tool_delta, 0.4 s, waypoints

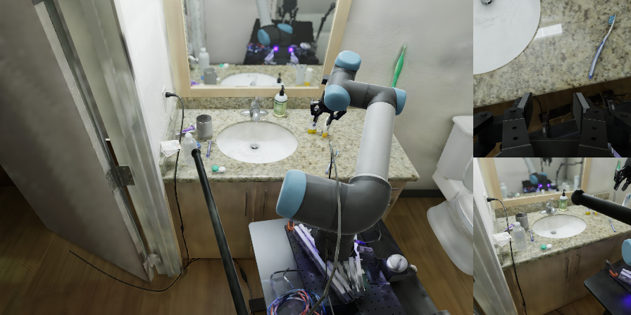R 341 705 966, -4 97 24, 98 9 -20, 39. Camera 1015, 0 69 73, 100 -1 0

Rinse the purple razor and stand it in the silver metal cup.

R538480520501504491499
